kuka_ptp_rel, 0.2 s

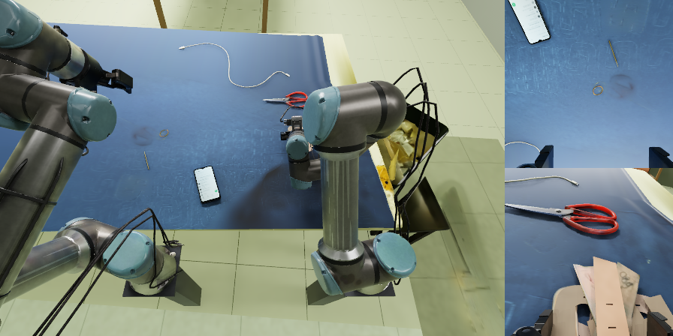R joints 102 -51 129 -216 -110 -177, 577 -182 16, 75 -19 -63, -9 -98 19, 87. L joints 72 -127 111 -104 -82 -16, 377 403 426, 50 -2 -87, 0 100 -2, 88. Camera -178 38 921, 53 -1 -85, 0 -100 1

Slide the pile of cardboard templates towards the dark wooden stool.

R: PTP_REL {A1 -0.21, A2 -0.01, A3 0.07, A4 -0.11, A5 0.16, A6 -0.15}
R: GRIP(87.6)
